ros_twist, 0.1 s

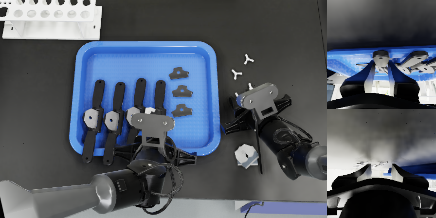R 336 -179 19, 77 33 -54, -42 91 -4, 37. L 226 20 41, 62 -7 -78, 9 100 -2, 23. Camera -3 0 846, 35 0 -94, 1 -100 0

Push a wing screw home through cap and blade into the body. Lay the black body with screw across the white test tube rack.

right_twist: {linear: {x: 0.000, y: 0.000, z: 0.000}, angular: {x: 0.00, y: 0.00, z: 0.00}}
right_gripper: {position: 0.038}
left_twist: {linear: {x: 0.000, y: 0.000, z: 0.000}, angular: {x: 0.00, y: 0.00, z: 0.00}}
left_gripper: {position: 0.000}
